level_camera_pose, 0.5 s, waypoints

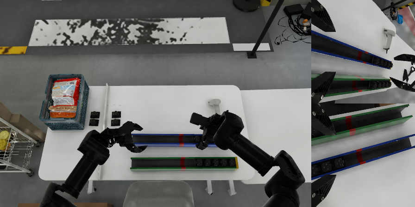R 209 1221 401, -27 96 4, 29 4 96, 94. L -66 1229 406, 71 68 19, 26 0 -96, 94. Camera 1362, -1 90 45, 100 1 0
R552805350473596504529504596094 L483807351571568519526500404094

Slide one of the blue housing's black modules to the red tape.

R551811354500600500503500600094 L490815355562579499498500400094
